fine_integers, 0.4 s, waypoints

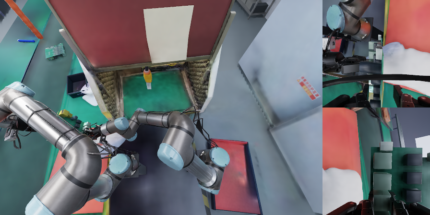R 168 539 242, -10 91 -39, 14 40 90, 28. L 183 634 389, 6 -42 -90, -10 90 -43, 45. Camera -94 49 1081, 47 -2 -88, -6 -100 -1
16791,53927,24249,-955,-24976,-16317,2764,18259,63427,38860,-1668,30219,-6781,4505

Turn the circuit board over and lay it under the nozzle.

16804,53920,24141,-954,-24980,-16334,34,18119,64404,41147,-1659,30198,-6764,4456
